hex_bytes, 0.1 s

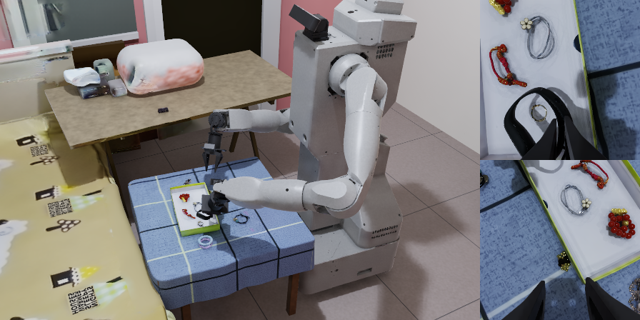R -123 1189 1670, -12 81 -58, -98 -2 18, 34. L -115 1231 1441, -25 85 47, 97 21 13, 7. Camera 1299, 0 56 83, 100 0 0

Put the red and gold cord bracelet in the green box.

7C87DB7B58008008009C27F37D382883C7DA772FC9
